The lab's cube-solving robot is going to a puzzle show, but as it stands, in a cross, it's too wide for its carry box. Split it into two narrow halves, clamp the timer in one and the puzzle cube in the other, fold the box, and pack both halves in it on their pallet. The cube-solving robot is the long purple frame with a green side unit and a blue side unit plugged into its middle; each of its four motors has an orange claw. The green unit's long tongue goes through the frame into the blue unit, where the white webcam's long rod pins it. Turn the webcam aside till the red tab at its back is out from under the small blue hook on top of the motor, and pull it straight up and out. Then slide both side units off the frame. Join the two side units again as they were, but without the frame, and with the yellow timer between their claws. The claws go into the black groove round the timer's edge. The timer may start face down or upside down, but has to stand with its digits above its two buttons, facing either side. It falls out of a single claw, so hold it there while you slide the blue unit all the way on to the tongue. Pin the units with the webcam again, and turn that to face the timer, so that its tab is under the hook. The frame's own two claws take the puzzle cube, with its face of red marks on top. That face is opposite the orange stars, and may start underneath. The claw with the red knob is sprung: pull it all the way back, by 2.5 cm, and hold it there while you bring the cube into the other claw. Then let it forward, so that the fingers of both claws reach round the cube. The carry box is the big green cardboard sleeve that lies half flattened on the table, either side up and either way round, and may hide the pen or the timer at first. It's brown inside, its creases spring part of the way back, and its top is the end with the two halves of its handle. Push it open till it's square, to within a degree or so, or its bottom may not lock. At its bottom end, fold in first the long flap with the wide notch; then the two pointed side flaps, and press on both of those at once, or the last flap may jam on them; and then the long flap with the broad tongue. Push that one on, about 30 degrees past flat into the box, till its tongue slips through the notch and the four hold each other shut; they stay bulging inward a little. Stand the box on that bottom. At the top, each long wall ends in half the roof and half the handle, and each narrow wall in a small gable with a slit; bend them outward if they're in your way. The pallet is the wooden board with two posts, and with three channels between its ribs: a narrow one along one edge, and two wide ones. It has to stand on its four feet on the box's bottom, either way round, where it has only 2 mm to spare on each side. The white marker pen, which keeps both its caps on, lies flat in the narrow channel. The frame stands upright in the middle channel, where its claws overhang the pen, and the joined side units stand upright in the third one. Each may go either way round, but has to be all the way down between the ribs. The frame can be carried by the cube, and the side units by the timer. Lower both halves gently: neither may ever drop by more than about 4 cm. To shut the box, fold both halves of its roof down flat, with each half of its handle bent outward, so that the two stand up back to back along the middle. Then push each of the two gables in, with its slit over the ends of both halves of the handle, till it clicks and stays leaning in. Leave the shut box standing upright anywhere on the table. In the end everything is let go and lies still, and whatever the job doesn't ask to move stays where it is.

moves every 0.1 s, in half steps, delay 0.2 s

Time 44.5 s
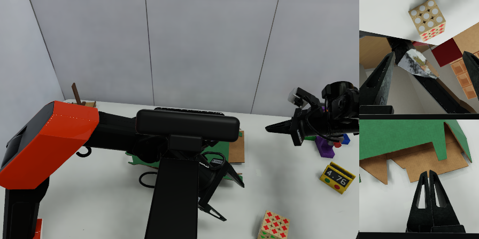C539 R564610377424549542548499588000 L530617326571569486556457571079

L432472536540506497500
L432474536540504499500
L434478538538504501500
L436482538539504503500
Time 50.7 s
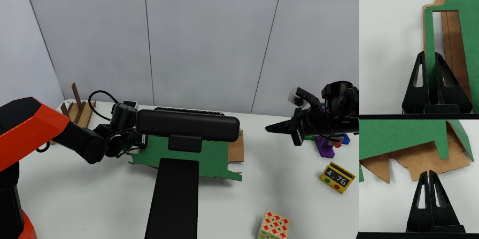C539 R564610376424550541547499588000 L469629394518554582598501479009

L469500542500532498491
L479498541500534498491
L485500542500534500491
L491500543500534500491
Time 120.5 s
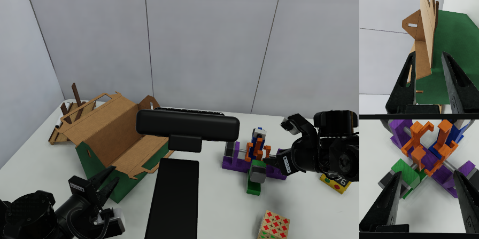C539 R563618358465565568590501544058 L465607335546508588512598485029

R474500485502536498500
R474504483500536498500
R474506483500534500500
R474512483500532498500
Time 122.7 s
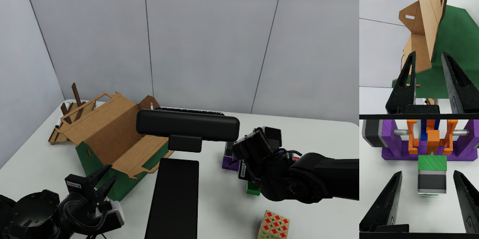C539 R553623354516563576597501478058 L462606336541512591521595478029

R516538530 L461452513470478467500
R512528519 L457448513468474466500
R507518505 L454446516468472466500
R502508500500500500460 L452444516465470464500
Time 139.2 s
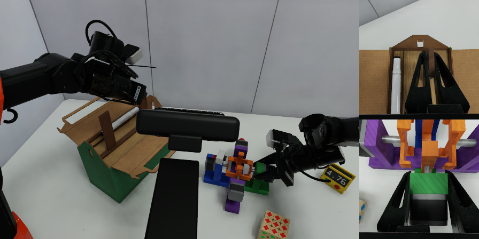C539 R553629355425564520524497597036 L477592389544561565583500444005

R497508494 L500552500
R497508494 L498546498
R497508494 L498548496
R497508494 L500540500
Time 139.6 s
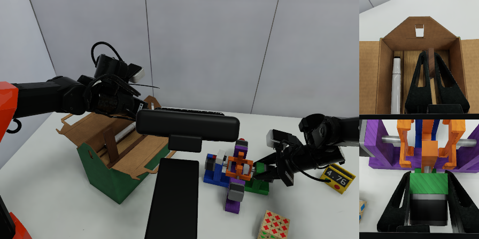C539 R553629355425564520524497597036 L477603388544562565583500444005

R497508494 L498544498
R497508494 L498538498
R497508494 L498532500
R497508494 L500524502
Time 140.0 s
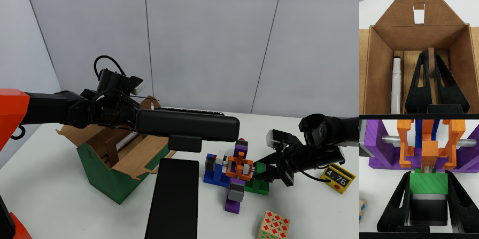C539 R553629355425564520524497597036 L477611388544562565583500444005

R497508494 L500522502
R497508494 L498514500
R497508494 L498514500
R497508494 L498514500
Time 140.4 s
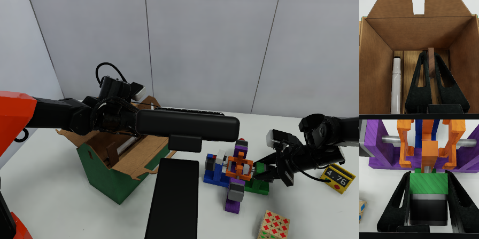C539 R553629355425564520524497597036 L477615388544562565583500444005

R497508494 L500516502
R497508494 L498518502
R497508494 L498512502
R497508494 L498508500
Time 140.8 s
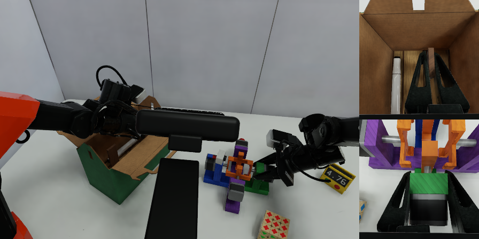C539 R553629355425564520524497597036 L477617388544562565583500444005

R497508494 L498508498
R497508494 L498508498
R497508494 L498508498
R497508494 L498508498
R497508494 L498508498
R497508494 L498508500
R497508494 L498508500
R497508494 L500508498
R497508494 L500506498
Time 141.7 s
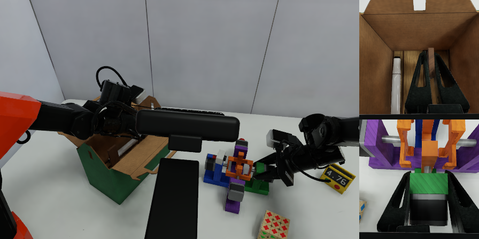C539 R553629355425564520524497597036 L477617388545561566583500444005

R497508494 L500506498
R497508494 L500506498
R497508494 L500506498
R497508494 L478506499498494500495
R497508494 L456506501498488500495
R497508494 L440504501498484502495
R497508494 L434502500498482502495
R497508494 L434502500498480502495
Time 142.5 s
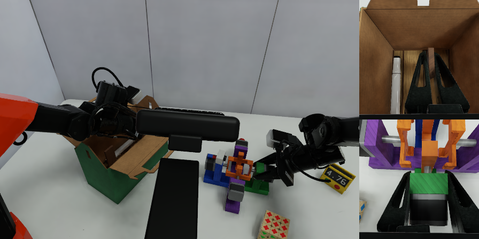C539 R553629355425564520524497597036 L473617389543561567585500447005

R497508494 L434500500498480500495
R497508494 L434500500498480500495
R497508494 L434500500498480502495
R497508494 L436500500500482502495
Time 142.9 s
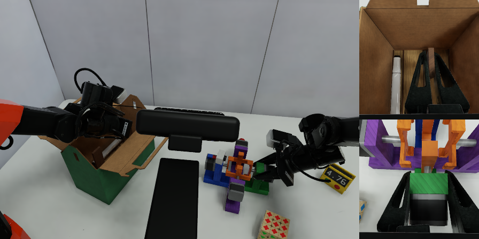C539 R553629355425564520524497597036 L462617389535561571590500456005

R497508494 L436500500500482500495
R497508494 L436500500500480500495
R497508494 L435500498498480500495
R497508494 L457500497498488500495
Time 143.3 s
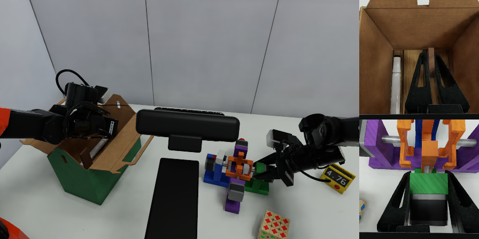C539 R553629355425564520524497597036 L450617390526561574594500467005

R497508494 L480500498500494500495
R497508494 L496500498500498500523
R497508494 L496500498500498500523
R497508494 L498498498500498500517
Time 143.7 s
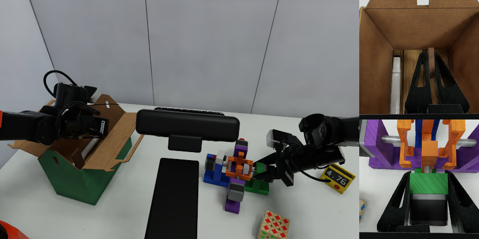C539 R553629355425564520524497597036 L444617390522562576596500473005

R497508494 L498494500
R497508494 L500494502
R497508494 L500494502
R497508494 L500492502
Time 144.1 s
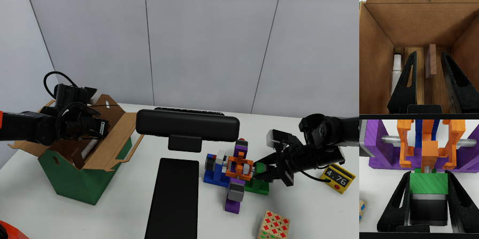C539 R553629355425564520524497597036 L444618389521563575596500473027

R497508494 L497448488
R497508494 L493404477
R497508494 L501376476508504497500
R497508494 L509382477510510497500
R497508494 L528428479506520499519
R497508494 L546458484504530498519
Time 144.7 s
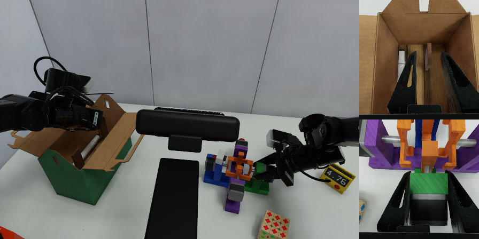C539 R553629355425564520524497597036 L443606385521565573596501472027

R497508494 L559480487500536498518
R497508494 L561490489500538500509
R497508494 L565492488500540502505
R497508494 L565494486500540502500
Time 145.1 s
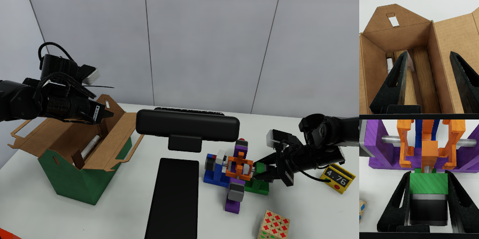C539 R553629355425564520524497597036 L451599381536564568588501453050

R497508494 L565494486500540500500
R497508494 L565496484498540500500
R497508494 L567498484498540500500
R497508494 L569498486498540500500
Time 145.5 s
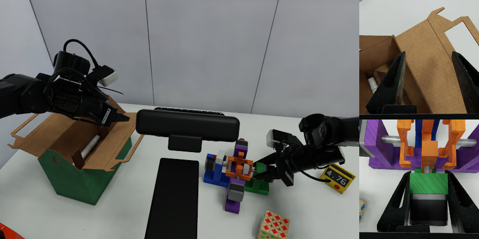C539 R553629355425564520524497597036 L463599378552565555571502430053

R497508494 L571500486498540502500
R497508494 L571502486498540502500
R497508494 L575506485498540500500
R497508494 L577508485498538500500
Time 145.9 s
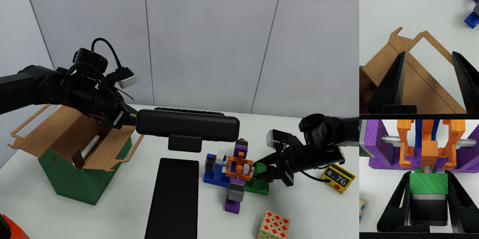C539 R553629355425564520524497597036 L476599374564567537549502413053

R497508494 L579514487498538502500
R497508494 L579516489498538502500
R497508494 L556514493498524500500
R497508494 L556516495498522500500
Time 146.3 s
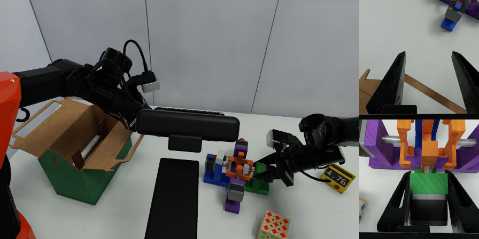C539 R553629355425564520524497597036 L490601371571568518523502403053

R497508494 L564516492500528500500
R497508494 L564514492500526500500
R497508494 L564524492496524502500
R497508494 L565526490498526502500
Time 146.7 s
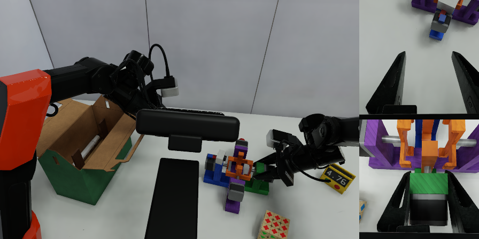C539 R553629355425564520524497597036 L501604369573569505506501400053

R497508494 L567528488498526500500
R497508494 L543522493498516500500
R497508494 L536518494498512502500
R497508494 L533512492498512500500
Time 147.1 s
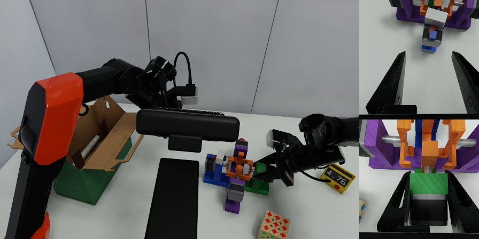C539 R553629355425564520524497597036 L512609367571570492489500401053

R497508494 L535508490500514498500
R497508494 L527512493500510500500
R497508494 L524508495500508500500
R497508494 L522504495500508500500
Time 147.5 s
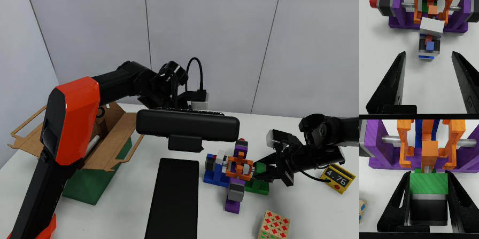C539 R553629355425564520524497597036 L517612365570570486482499402053

R497508494 L520504496500506500500
R497508494 L518504496500506498500
R497508494 L517504494500506498500
R497508494 L516502496
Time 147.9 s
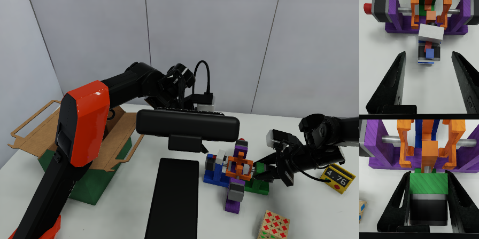C539 R553629355425564520524497597036 L520613365568571483477498403053

R497508494 L512500497
R497508494 L506496497
R497508494 L504494498
R497508494 L504492500
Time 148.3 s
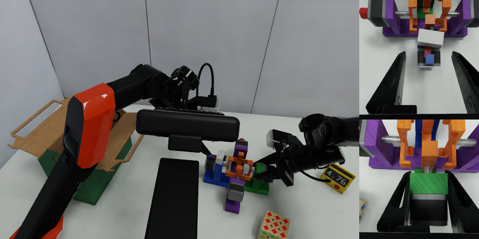C539 R553629355425564520524497597036 L522615364568571481475498403053

R497508494 L502492500
R497508494 L502494500
R497508494 L502494500
R497508494 L502492500
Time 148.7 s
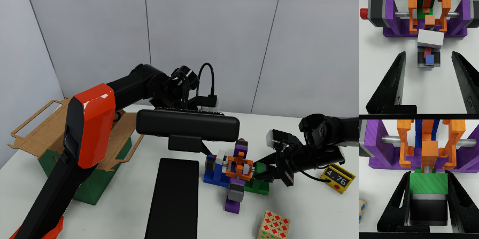C539 R553629355425564520524497597036 L522614364568571481475498403053

R497508494 L502492500
R497508494 L502494500
R497508494 L502492500
R497508494 L502492500
R497508494 L502492500
R497508494 L513504494500502498500
R497508494 L523516491
R497508494 L531526488500504500500
R497508494 L529530489
R497508494 L529528490
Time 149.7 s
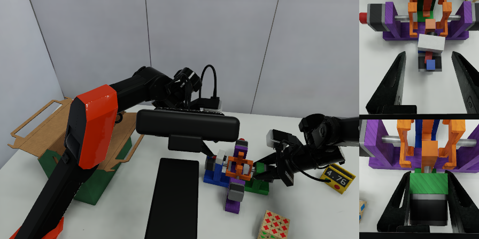C539 R553629355425564520524497597036 L525616363568570480474498404053

R497508494 L529526490502502498500
R497508494 L519516492
R497508494 L509504495
R497508494 L502496500500500500460
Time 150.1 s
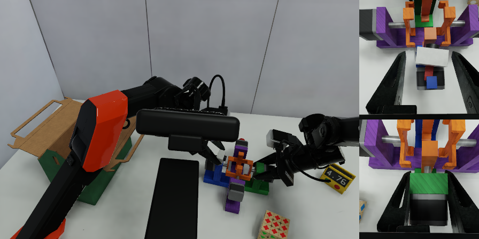C539 R553629355425564520524497597036 L530622361568570479472498404053

R497508494 L502494502500500498460
R497508494 L504494502500498498460
R497508494 L502496502502498500466
R497508494 L504492502502500498466
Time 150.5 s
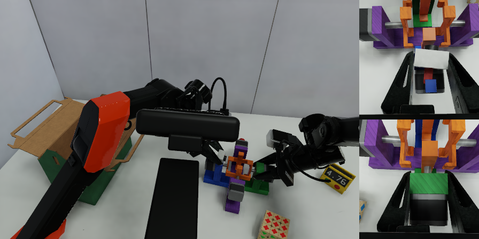C539 R553629355425564520524497597036 L530623361567571478471498404034

R497508494 L504492502502500498466
R497508494 L504494500
R497508494 L504494500
R497508494 L504494500502486498490
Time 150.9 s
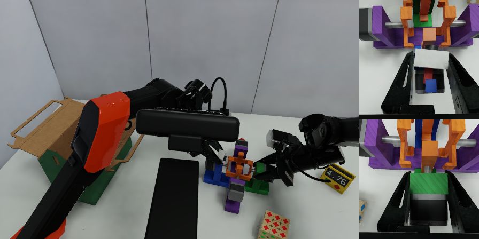C539 R553629355425564520524497597036 L530623361567571478472497404034

R497508494 L504492502502470498490
R497508494 L506490499506464497490
R497508494 L506490499506466497490
R497508494 L504492500504466498490
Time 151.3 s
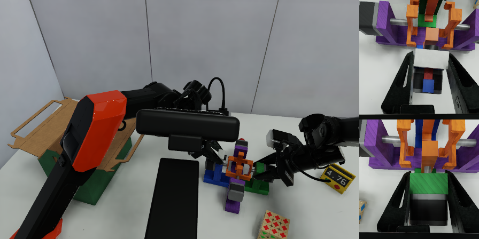C539 R553629355425564520524497597036 L530623361569571487485496401034

R497508494 L504494498504466500490
R497508494 L504496498504464500490
R497508494 L504496498504464500490
R497508494 L502496500504464500490
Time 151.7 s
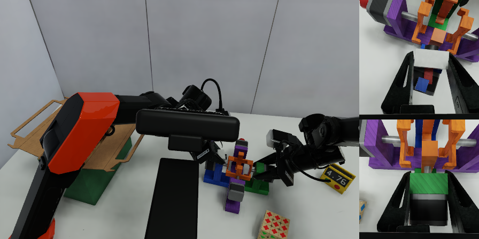C539 R553629355425564520524497597036 L530623361569572505510497401034

R497508494 L504496500502466500490
R497508494 L504496500502466498490
R497508494 L502496500502464498490
R497508494 L502484500502478498490
